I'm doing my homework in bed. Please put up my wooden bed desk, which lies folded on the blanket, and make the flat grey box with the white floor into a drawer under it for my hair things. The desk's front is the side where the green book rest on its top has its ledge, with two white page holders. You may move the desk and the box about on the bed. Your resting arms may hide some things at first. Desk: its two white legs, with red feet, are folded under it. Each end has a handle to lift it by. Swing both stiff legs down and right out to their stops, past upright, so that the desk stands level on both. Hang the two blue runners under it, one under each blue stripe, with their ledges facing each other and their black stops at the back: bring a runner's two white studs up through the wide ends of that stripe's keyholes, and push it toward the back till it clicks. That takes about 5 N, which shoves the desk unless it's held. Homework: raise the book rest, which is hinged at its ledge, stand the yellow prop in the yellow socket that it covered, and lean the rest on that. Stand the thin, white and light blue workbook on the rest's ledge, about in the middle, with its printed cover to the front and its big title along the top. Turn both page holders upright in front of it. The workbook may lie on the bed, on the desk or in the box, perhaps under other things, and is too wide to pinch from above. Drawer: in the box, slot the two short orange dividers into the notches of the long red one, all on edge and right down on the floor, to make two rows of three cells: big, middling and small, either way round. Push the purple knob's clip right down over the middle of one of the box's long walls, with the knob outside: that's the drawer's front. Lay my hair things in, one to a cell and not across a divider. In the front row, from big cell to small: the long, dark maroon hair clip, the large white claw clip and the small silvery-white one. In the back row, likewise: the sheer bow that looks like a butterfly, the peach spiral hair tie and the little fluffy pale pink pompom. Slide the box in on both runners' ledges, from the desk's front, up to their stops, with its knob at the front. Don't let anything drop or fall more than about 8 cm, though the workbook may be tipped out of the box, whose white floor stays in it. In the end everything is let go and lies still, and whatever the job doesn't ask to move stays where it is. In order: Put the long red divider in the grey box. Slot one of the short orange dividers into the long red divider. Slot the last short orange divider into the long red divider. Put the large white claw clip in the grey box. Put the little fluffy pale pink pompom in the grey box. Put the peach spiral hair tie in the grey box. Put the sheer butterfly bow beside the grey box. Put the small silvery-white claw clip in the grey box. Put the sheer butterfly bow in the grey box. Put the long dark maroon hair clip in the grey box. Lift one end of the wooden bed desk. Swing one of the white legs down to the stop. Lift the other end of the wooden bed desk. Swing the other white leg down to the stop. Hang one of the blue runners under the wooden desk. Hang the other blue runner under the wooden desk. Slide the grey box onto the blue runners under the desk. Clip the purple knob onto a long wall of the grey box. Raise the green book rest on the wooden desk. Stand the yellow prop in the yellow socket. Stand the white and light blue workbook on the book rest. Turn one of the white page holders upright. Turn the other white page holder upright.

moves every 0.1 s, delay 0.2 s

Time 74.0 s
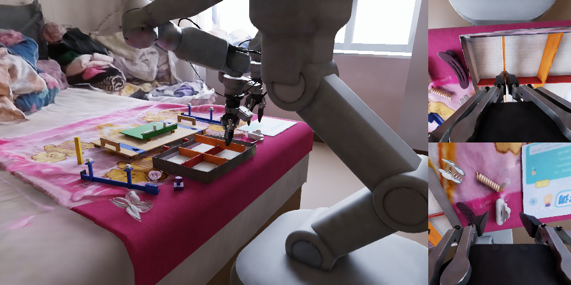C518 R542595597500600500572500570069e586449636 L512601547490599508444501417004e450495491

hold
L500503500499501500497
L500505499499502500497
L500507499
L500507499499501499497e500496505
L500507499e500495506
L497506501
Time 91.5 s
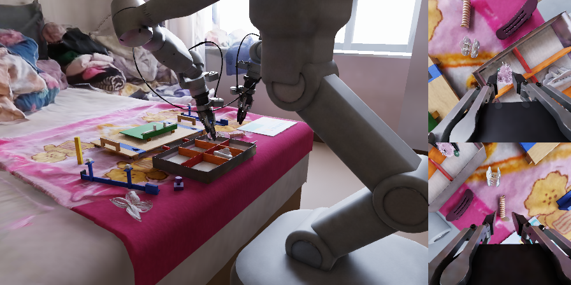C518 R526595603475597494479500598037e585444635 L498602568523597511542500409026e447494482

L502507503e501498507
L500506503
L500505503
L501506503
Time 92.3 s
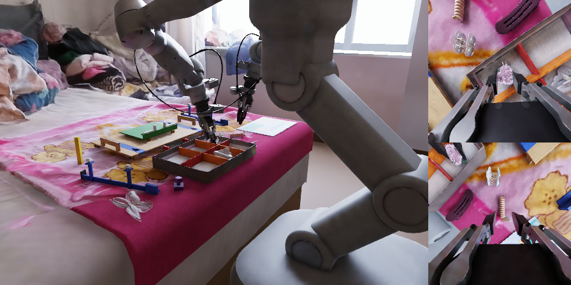C518 R526595603475597495479500598037e585444635 L498608568523597511542500409040e448495484

L502498502
L502499502
L501499502
hold
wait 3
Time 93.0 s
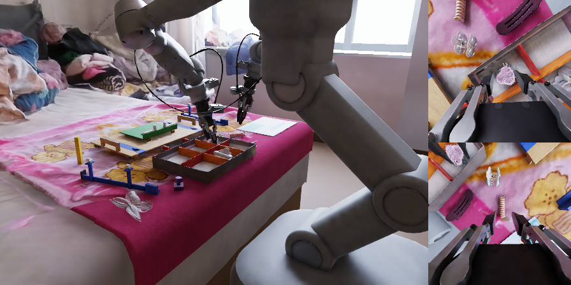C518 R526595603475597495479500598037e585444635 L498607568523597512542501409045e447494483

L499485499
L497470498
L495461500
L496461501
L499477500
R498512499 L499492500
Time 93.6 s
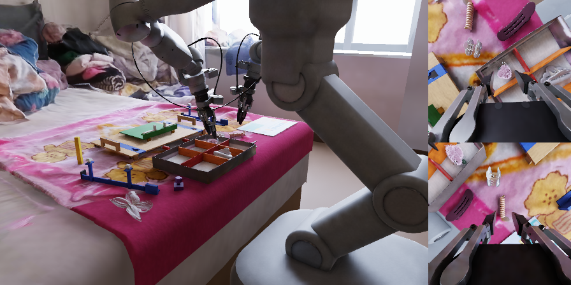C518 R526595603475597495479500598037e585445635 L498595568523597511542501409045e445490482

R497522498 L499500498e498492504
R499524497 L499500498e497490505
R499519498 L498500499
R498512498
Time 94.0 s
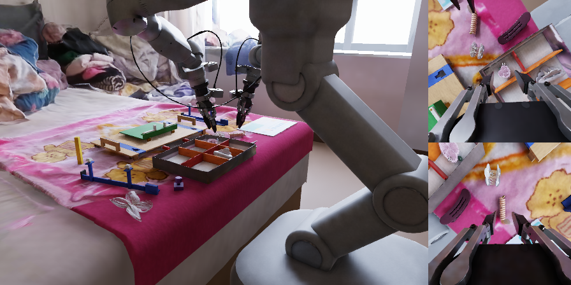C518 R525602603475597495479500598037e582449635 L497593568523597512542501409045e444487482

R498510498
R498510499
R499509499
R499508499 Le498490506
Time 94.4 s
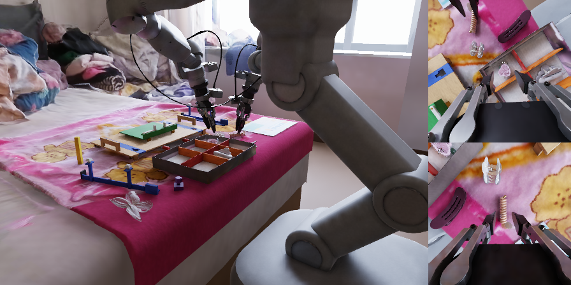C518 R525606602475597495479500598037e579453635 L497593568523597511542501409045e443486482

R499508499 Le498489507
R499508499 L498500500
R499507498
R499504499500499500463
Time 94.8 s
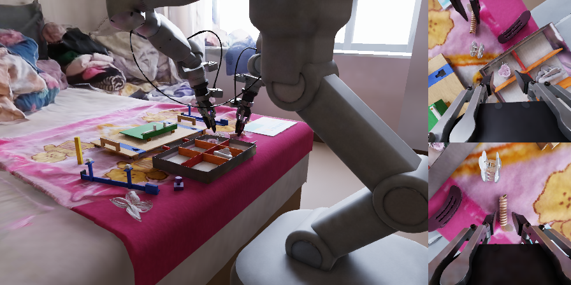C518 R524609602475597495479500598037e577455635 L497592568523597512542501409045e443484483

R500503499500499500463
R502501500500500500475
R501500499500500500489
R501500499500500500489
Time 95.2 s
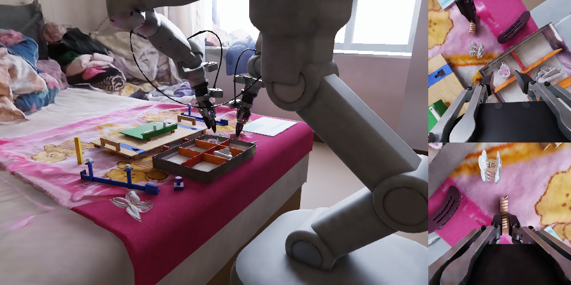C518 R524610602474597494479500598012e576456635 L497593568523597511542501409045e443483483

R501500499500500499489
hold
hold
hold
hold
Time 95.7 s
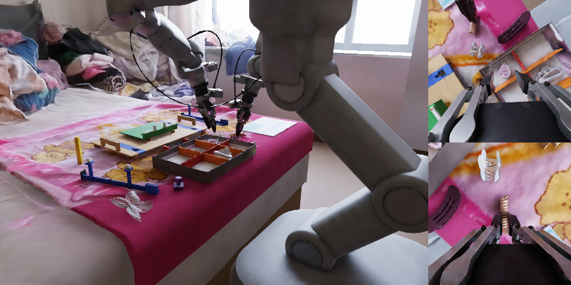C518 R524610602475597494479500598012e577455635 L497592568523597512542501409045e443483483

R498486496 L494500486499501500511
R496471494 L488500473499501500511
R492463493 L484501464498501500508
R495476495 L492501476
R490483488 L493500477
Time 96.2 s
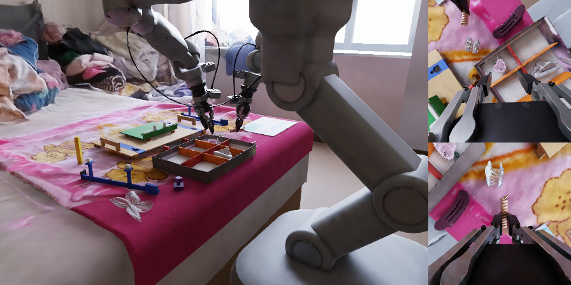C518 R523601600476597494479500598012e578451635 L494593560523597510541500409055e441481477

R486483481 L490500471
R478479474500500501490e494497499 L485501465499500500500e496485472
R485485482e497499500 L491500476e497487484
R484490479 L491500477499501500500
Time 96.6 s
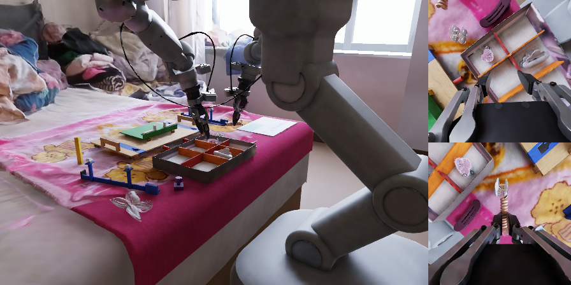C518 R518594594476597495480500598012e577447634 L490593549524597509540499408056e440478468

R482492475 L489500471
R477490469499500501490 L486501465498501499500
R485493479 L492500475
R484496479 L491500477
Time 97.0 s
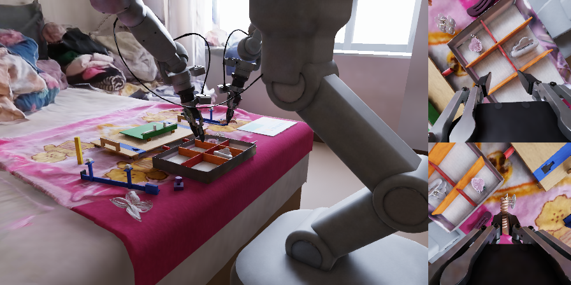C518 R511590585475597495480500598012e571447633 L485593538525597508539498408056e440473459

R481497475 L489500471499501500500
R476496470 L486501464
R484498480500501500490 L492500476
R483500480 L492500475498501500500
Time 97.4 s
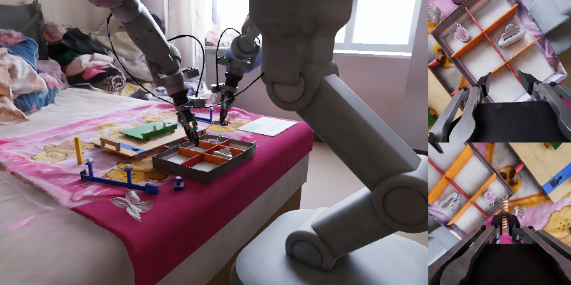C518 R503588575475597495480500598012e563450631 L481593528525597507538497407056e441470450

R480502475 L490499471
R475501470e475517490 L486500465
R483501480e485513494 L492500475499500499500
R484504480 L492500476
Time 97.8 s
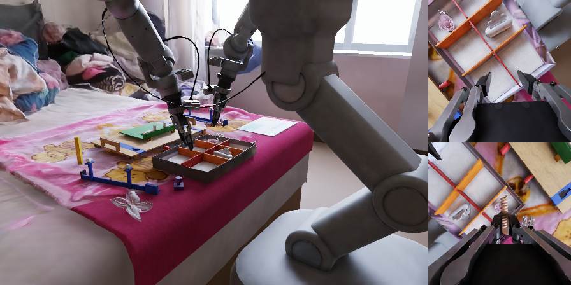C518 R496588565475597495481500598012e553454627 L477593517525597506536496407056e443467442

R480507477500501500490 L488500471499501500500
R476508471 L486501464498501500500
R483505481 L492500476e509500480
R488515488 L491500476e510500479
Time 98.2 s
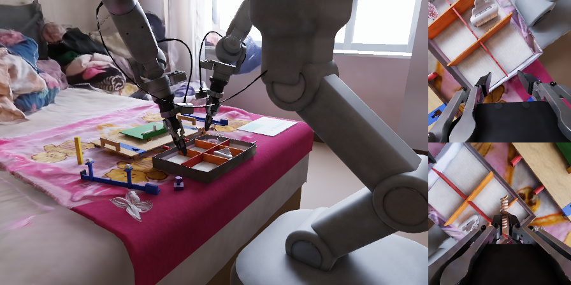C518 R489591556476597495482500598012e545460623 L473593506526597504535495406056e446465432

R489526490500502501490 L489501470499500499500
R490531488 L487501463498500499500
R495520494 L489501477
R497515500 L490501477498500500500
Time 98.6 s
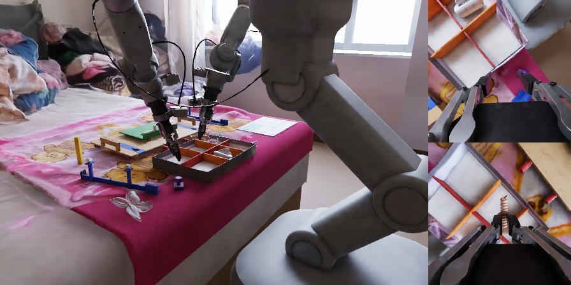C518 R485599550475597495483500598012e539466618 L469594495527596503534494406056e450464424

R498516502 L488500470
R500520501 L484501463498500500500
R500513501 L490501476
R500505501500500500514 L490500477
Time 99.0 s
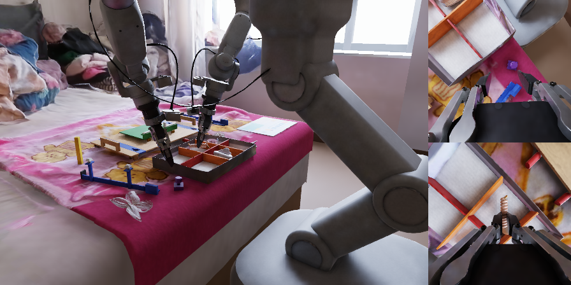C518 R484605550475597495483500599012e537471616 L464594485527596501532492406056e454462417

R499500500500500500514 L488500470499501500500
R499500500500500500511e496496497 L484501462
Re496496497 L490501476
R498500502 L490501476498500500500
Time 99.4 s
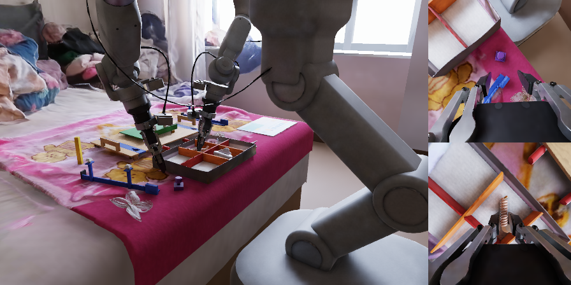C518 R485607549475597495483501599024e536473615 L460594474528596500531491405056e459460412

L488500470
L485501464
L490501475
L492500480498500500500
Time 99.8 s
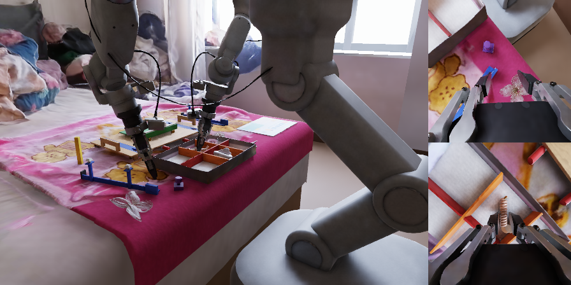C518 R484607550475597495483500599024e536472615 L456594464528596499530490405056e463459407

L492500481
L492501481
L494500484
L495500487
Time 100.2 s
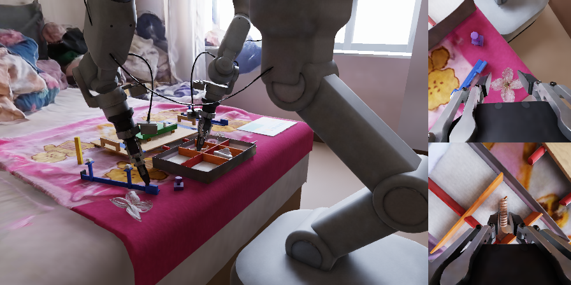C518 R484606550475597495483501599024e536472615 L453594457528596498530489405056e465459405

L495500489
L496500491499500500500
L496500491
L496500490
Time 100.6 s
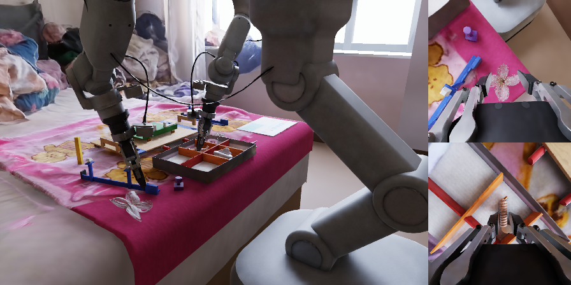C518 R484606550475597495483501599024e536472615 L452594453528596497530489405056e467459403

L496500490
L498500493
L499500496
L500500497
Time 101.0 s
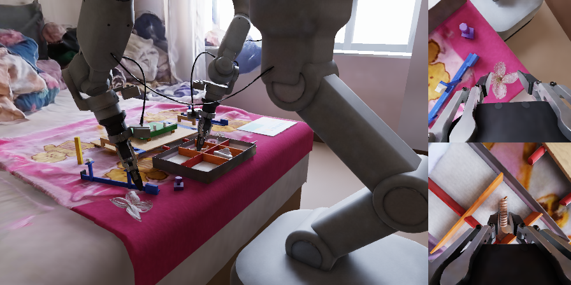C518 R484606550475597495483501599024e536472615 L450594451528596497529488405056e467458403

L500500497
L500500497
L500500498
hold
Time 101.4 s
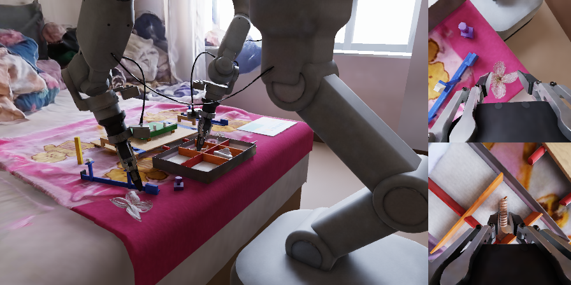C518 R484606550475597495483501599024e536471615 L450594451528596497530488405056e467458403

hold
R502485501 L503509501499504506500
R504472501 L506516502499507512500
R502477500 L514511506501505506500
R501481498 L512511504501503503500
R502480499 L504515503500502504500
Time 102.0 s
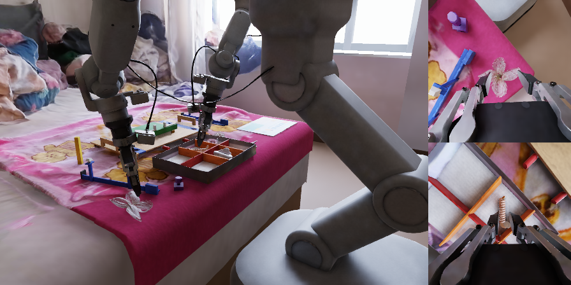C518 R485599550474597495483500599024e537467617 L452598451518598494525490404056e468458402

R500479500 L508515503500502502500
R501484500 L505511503500502502500
R501492500 L504510501
R501497499e504504503 L503510502
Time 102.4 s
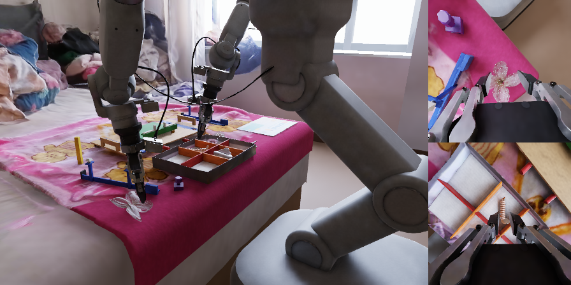C518 R485592550475597495483501599024e538463618 L452604451512599494523491403056e466459404

Re504506503 L501510501
L501509501
L501508501
L501508501
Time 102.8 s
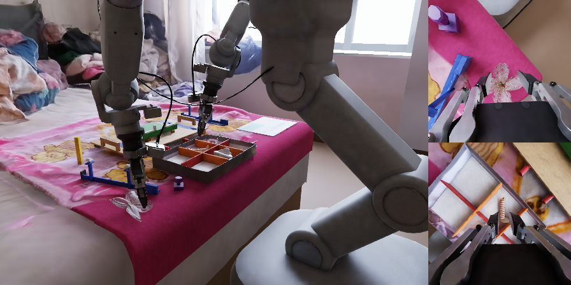C518 R485592550475597495483501599024e539462619 L452607451512599494523491403056e464460406

L501507501
L501504501500500500494
L501502501500500500494
L501501501500500500487
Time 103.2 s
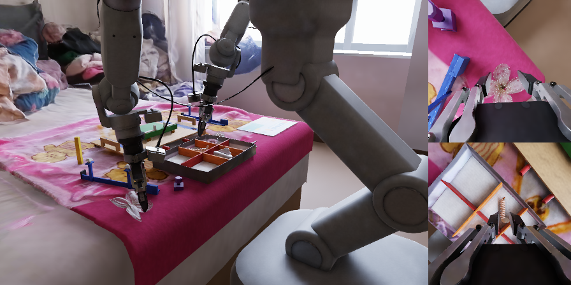C518 R485592550475597495483501599024e539463619 L453609451512599494523491403054e463461408

L501501501500500500487
L501501502500501500487
L501500502500501500487
L500500501500500500487
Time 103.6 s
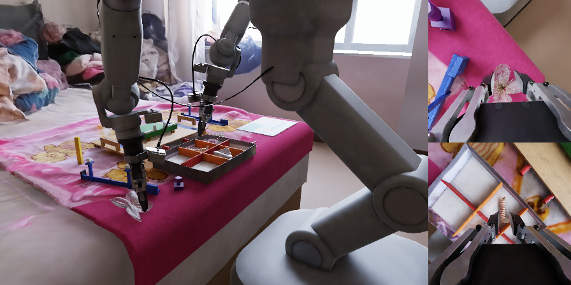C518 R485592550475597495483501599024e539463619 L453609451512599493523491403038e462461408

L500500500500500500487
L500500500500500500487
L500500500500500500487
L500500500500500500487
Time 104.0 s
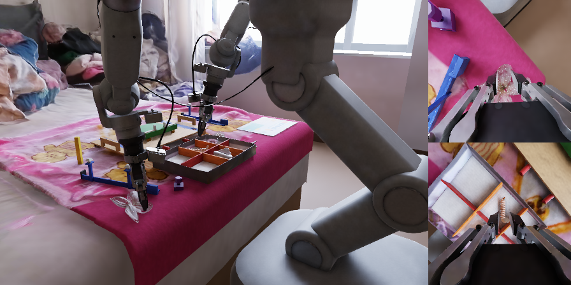C518 R485592550475597495483501599024e540463619 L453610451512599493523491403028e462461408

L500500500500500500487
L500500500500500500494
L500500500500500500494
L500500500500500500494
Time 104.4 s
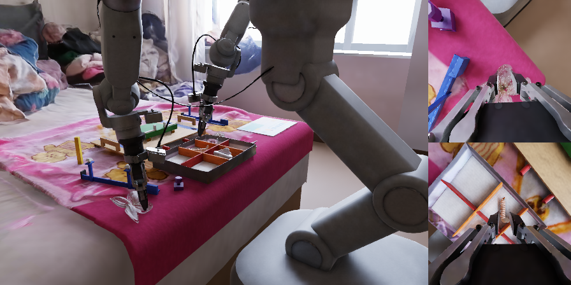C518 R485592550475597495483501599024e540463619 L453610451512599493523491403026e462461408

L500500500500500500504
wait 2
R506501514501501498540 L501491501
R513502527501501495540 L501481502
R515503535501501494528 L499476504501499500500
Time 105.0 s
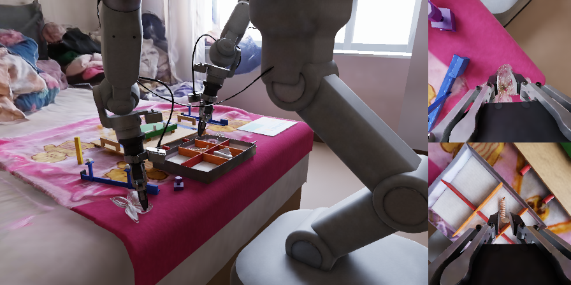C518 R486592551476597495483501599035e541462620 L453609451512599493522490403026e463460407

R508501523501501497510 L499485504
R508501523502501497500 L505488514501494500500
R513502527501501495500 L512486522500490500500
R515503535501501495500 L513484529501489501500
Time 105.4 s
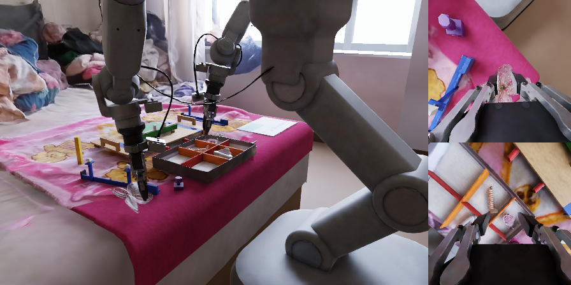C518 R492593562483598497484501599063e546458623 L454602453513599494527490404026e467459403

R507501524501501497500 L508489518501494500500
R508501523502501497500e499484499 L508491519500494500500
R512502528501501495500e499480498 L510490526500490500500
R515503537502501494500 L514488535501490500500
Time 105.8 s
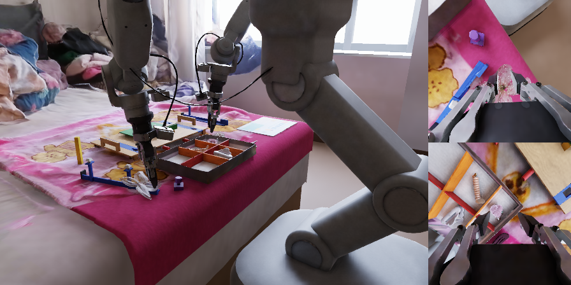C518 R497593571489599497484501599063e549455625 L458598461512599495540490409026e466459404

R508501525502501497500 L508492521500494500500
R508501523501501497500 L508493522501494500500
R513502528501501495500e497482496 L509492528500490500500
R514502538502502495500e494479494 L511490536501490500500
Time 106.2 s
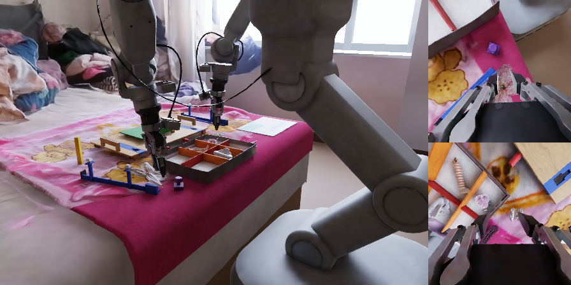C518 R502594581495600498485501599063e550449625 L462594471513599497552490415026e463460407

R507500525502501497500 L506494524501495500500
R502500512 L506495523501494500500
Re489491492 L507494530500489500500e490509512
Re487489491 L510493537501490500500e488512516
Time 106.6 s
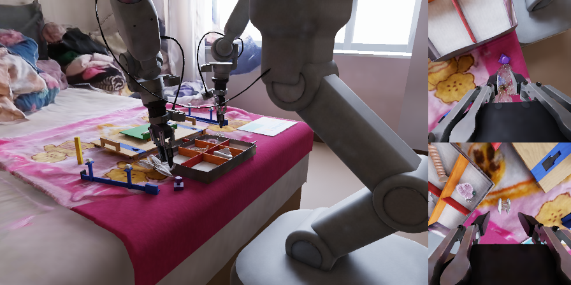C518 R506595591500600500487500599063e549444624 L466592482514599499562490423026e459461412

R499499503 L511494537501489500500
R499500502 L510495536500489500500
L508496536500490500500
L507497536501489500500
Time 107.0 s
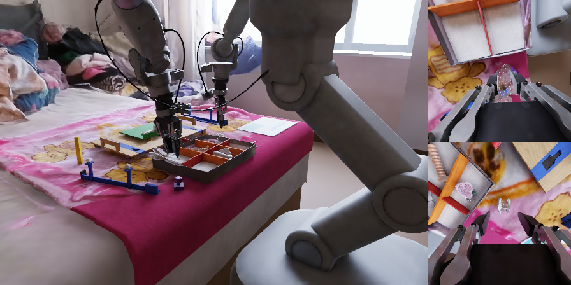C518 R506595591500600500487500599063e546442622 L470589497513599501575490435026e453463421

Re492493493 L506498536501487500500
Re492493493 L497498527499490502504e473462559
R500499502 L494499526498490503504
L497500531499487502504
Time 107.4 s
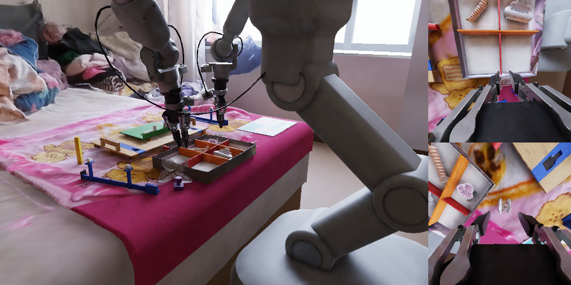C518 R505595591500600500486500599063e545442621 L474588512515599505586490449019e444458437

L500500500500500500504
L500500500500500500504
L502500503499495499504
L500499509501499500504
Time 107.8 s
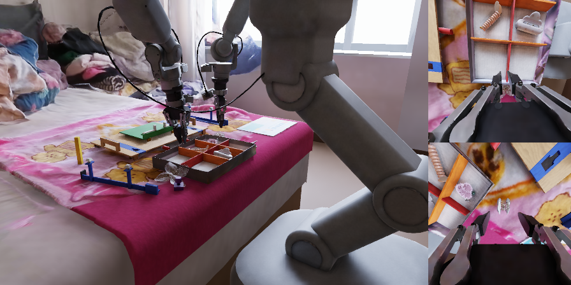C518 R505595591500600500487500599063e545441621 L474589516514599504590489458011e440453448

L499500501500500500504
L500500500500500500504
L500500500500500500504
L500500501500500500504
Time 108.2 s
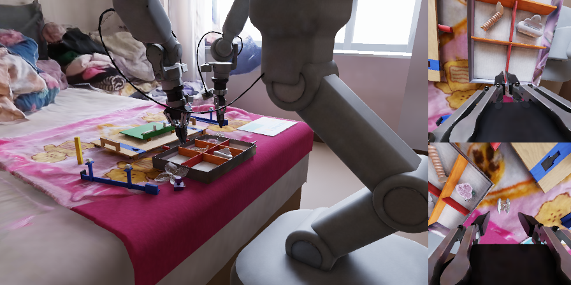C518 R505595591500600500487500599063e545441621 L474588518513599505590490458004e440454448

L500500500500500500504
L499500500500500500504
hold
R499512500
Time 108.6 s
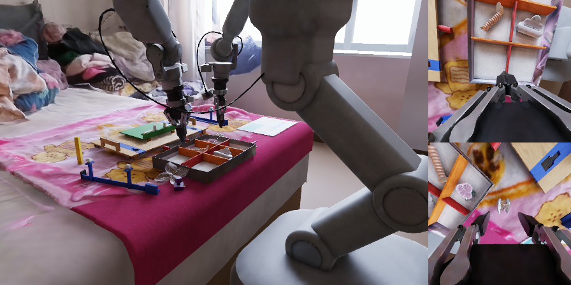C518 R505595591500600500487500599063e544442621 L474588518514599505590490458000e440454448

R499522501
R501524501
R500520501
R499513501
R500510501
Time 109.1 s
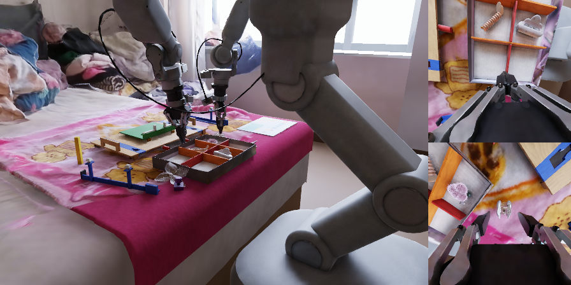C518 R505603591500600500487500599063e542447620 L474588518514599505590490458000e440454448

R500510501
R501510501e503511503
R500509501e504511504
R500508500
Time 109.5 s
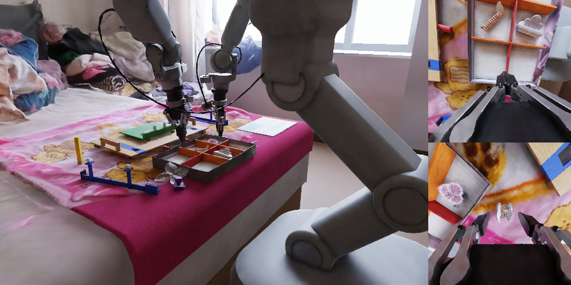C518 R505607591500600500486500599063e541451620 L474588518514599505590490458000e440454448

R500508500
R500507501
R499504501500499500460
R499502500500499500460
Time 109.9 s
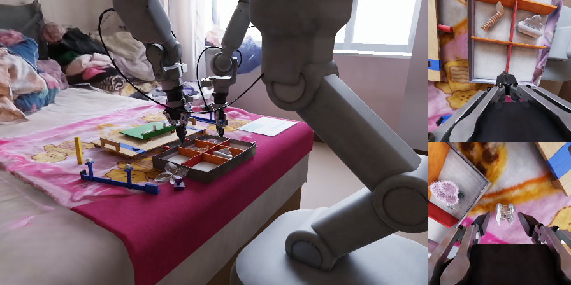C518 R505609592500600500487500599063e542454621 L474588518514599505590490458000e440454448

R500501501500500500460
R501501501500500500466
R501501501500500500467
R501501501500500500468
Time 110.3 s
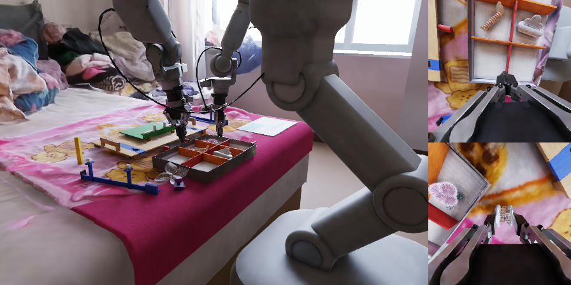C518 R505610591500600500486500599033e542454621 L474588518514599505590490458000e440454448

R501501501500500500468
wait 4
R501486499 L496501493501505501540
R502471497500499500490 L492502487502511501540
R500464495500498500490 L492502483501512500540e501479505
R503468484500496500490 L490501483501512501531e500476509
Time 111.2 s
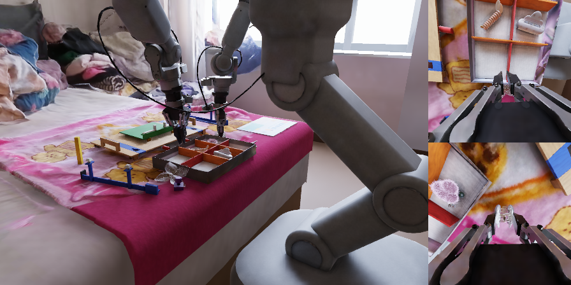C518 R506605591500600500486500599033e543451621 L472589516513599506587492451029e441451448

R507473475500494501490 L487502482501513502519
R509476471499493500490 L489502482501512501509
R510481469499494500490 L489502483501511501500
R510486467500494500490 L489502483501511502500e502488501
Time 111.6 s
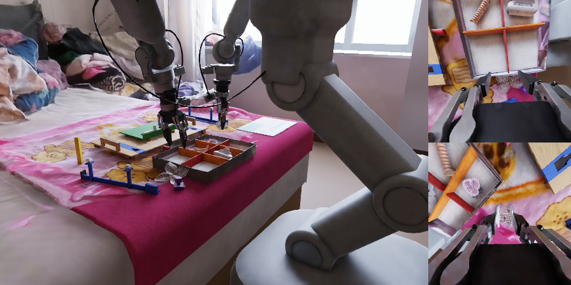C518 R508594584500600500479500598033e544442620 L469589510513599506576494435059e441445448

R512489464499494500490 L490502483501512501500e502489501
R512493464499494500490 L489502483501513501500
R513497464499495500490 L488502484501512501500
R513499463499495500490e494515499 L489502484501511501500
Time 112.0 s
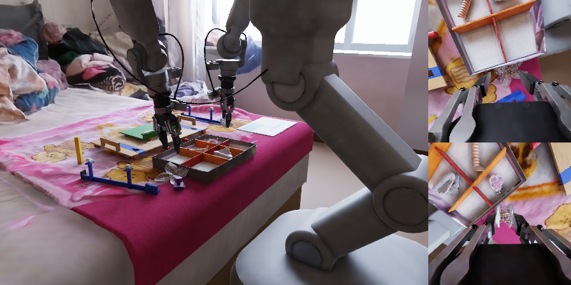C518 R513590572500600501472499596033e541441618 L464590503513599506562497422059e442441447

R513504464499494500490e494523500 L489502484501511501500
R513509462498493500490 L489502483501512501500
R513511464499493499490 L489502483502512501500
R509518476500495499490e494533499 L494502490501506501500
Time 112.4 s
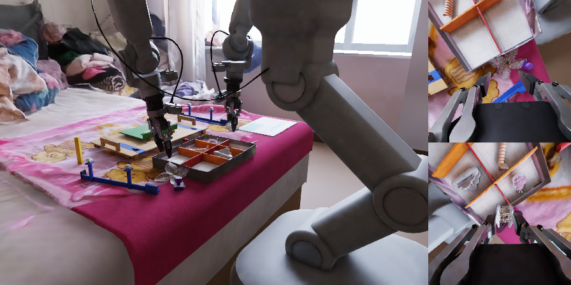C518 R518592558500600500464500593033e538447617 L460591497513599506547499412059e443438446

R504522487499497500490e503536505 L498501497
R503522493
R501517495500499500490
R501513496
